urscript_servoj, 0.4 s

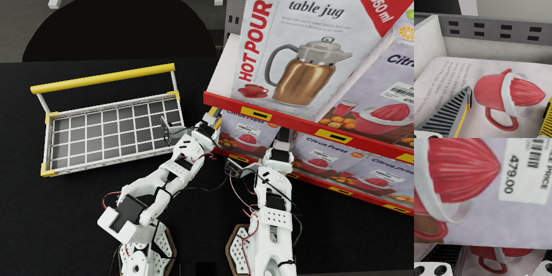R joints 12 -74 93 -10 4, 209 -163 140, 97 -21 -13, 13 -2 99, 58. L joints 27 -3 49 -37 3, 255 -49 134, 83 -54 -15, 12 -9 99, 58. Camera -3 -10 563, 42 -1 -91, -1 -100 0
servoj([0.2027, -1.2982, 1.6193, -0.1799, 0.0662]) # right
rq_move(120) # right
servoj([0.4771, -0.0498, 0.8519, -0.6425, 0.0461]) # left
rq_move(122) # left

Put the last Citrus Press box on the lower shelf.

servoj([0.2766, -1.1594, 1.6372, -0.3036, 0.0612]) # right
servoj([0.4611, -0.0029, 0.8581, -0.6682, 0.0518]) # left
rq_move(121) # left
